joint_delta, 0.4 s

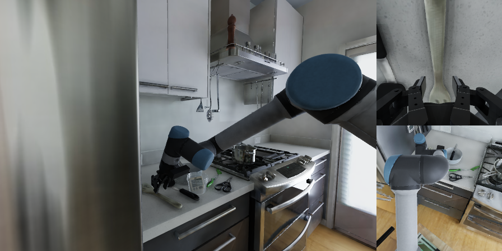R joints -143 -39 73 -148 -94 -172, 601 610 50, 36 20 -91, -48 88 0, 43. Camera -65 718 379, 94 -34 -7, -34 -94 0

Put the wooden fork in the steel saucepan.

R497516488492503496501
